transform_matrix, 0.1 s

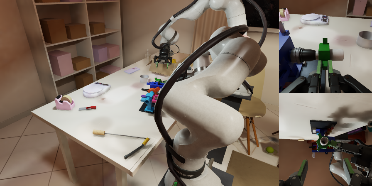R 474 -246 162, -32 80 -51, -92 -39 -4, 71. L 380 -107 105, 91 26 -31, 27 -96 0, 11. Camera -104 936 642, 49 -73 -48, -83 -55 -1
right matrix: 0.226 -0.922 -0.315 0.474 -0.461 -0.386 0.799 -0.246 -0.858 -0.035 -0.512 0.162; gripper: 0.071
left matrix: 0.301 0.272 0.914 0.380 0.087 -0.962 0.258 -0.107 0.950 0.002 -0.313 0.105; gripper: 0.011

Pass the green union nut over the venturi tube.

right matrix: 0.224 -0.922 -0.314 0.474 -0.460 -0.385 0.800 -0.246 -0.859 -0.035 -0.511 0.162; gripper: 0.070
left matrix: 0.330 0.272 0.904 0.369 0.088 -0.962 0.257 -0.078 0.940 -0.006 -0.341 0.108; gripper: 0.000
